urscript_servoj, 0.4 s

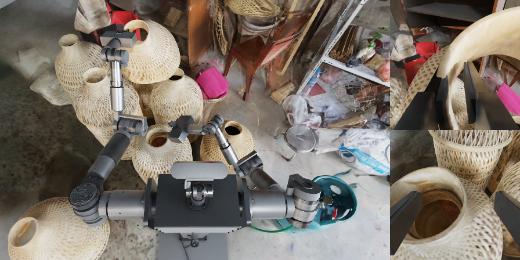R joints 142 -107 -118 -84 36 82 -16, 447 158 705, 35 74 -57, 91 -42 0, 60. L joints -161 -102 89 -68 9 67 -1, 864 371 1014, 95 -7 -29, -7 -100 0, 11. Camera -142 29 1736, 49 -2 -87, -1 -100 2
servoj([2.4755, -1.8660, -2.0640, -1.4631, 0.6243, 1.4396, -0.2740]) # right
rq_move(64) # right
servoj([-2.8140, -1.7834, 1.5567, -1.1915, 0.1622, 1.1652, -0.0242]) # left
rq_move(219) # left

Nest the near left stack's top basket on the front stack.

servoj([2.4691, -1.8713, -2.0758, -1.4482, 0.6191, 1.4185, -0.2759]) # right
rq_move(83) # right
rq_move(255) # left
